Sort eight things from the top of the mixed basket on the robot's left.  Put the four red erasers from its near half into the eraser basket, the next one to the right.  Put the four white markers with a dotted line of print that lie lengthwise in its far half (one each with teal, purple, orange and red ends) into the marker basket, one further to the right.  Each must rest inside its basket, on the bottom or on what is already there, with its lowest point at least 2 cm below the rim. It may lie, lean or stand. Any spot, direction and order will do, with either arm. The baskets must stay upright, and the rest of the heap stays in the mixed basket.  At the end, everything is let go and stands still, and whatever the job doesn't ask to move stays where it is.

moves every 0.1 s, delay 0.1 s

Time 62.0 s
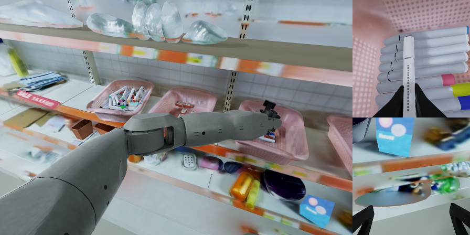C537 R642692300551561560582486445089e551661180 L592633410524565572587518455013e475596341 E533536

L502499498500500500506
L503499498
L502499498
L501499499
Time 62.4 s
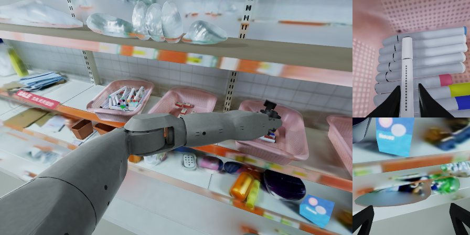C537 R642692300551561560582486445089e551661180 L593633410524565572587518454021e475595342 E533536

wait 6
L500488498
L500477497500501500500
L495461487498507498500e478472514
L488444483497511496500
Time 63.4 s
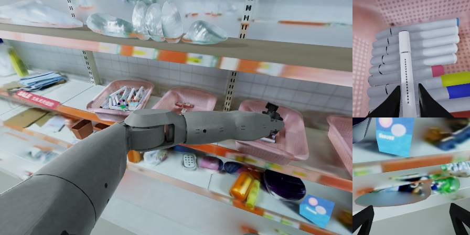C537 R642692300551561560582486445089e551661179 L594632405526567570585518451021e473591343 E533536

L469446483495512497500
L455456483493512498500
L439473499495507499500e431474506
L428485512497502500500e428475501
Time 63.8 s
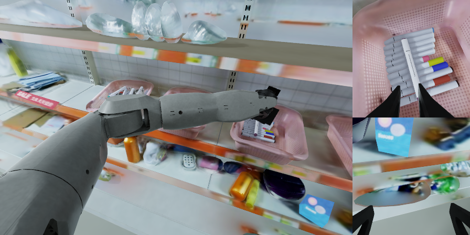C537 R642692300551561560582486445089e551661180 L585612398540570559577509437021e456583348 E533536

L419493523499498501500e427479496
L415494527499497500500e427482491
L413495528499496501500e428484487
L412498528499496501500e430485483
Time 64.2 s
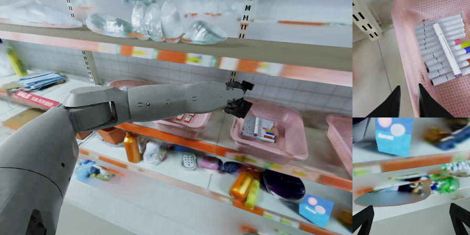C537 R642692300551561560582486445089e551661180 L561610405540571558577508437021e435577347 E533536

L412499528500496501514e432486480
L412499528500496501514e435486477
L412498527500496501508e439487475
L413499526500496501500e443488473
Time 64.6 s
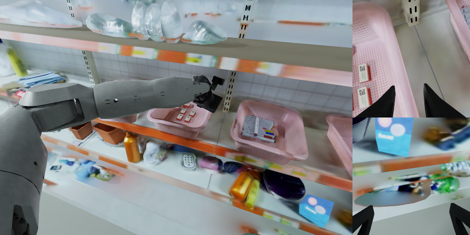C537 R642692300551561560582486445089e551661180 L535610414538572558579507439033e413573342 E533536

L416499526500496501500e449488472
L419501524499495501500
L423499524500495500500
L428499523500496500500
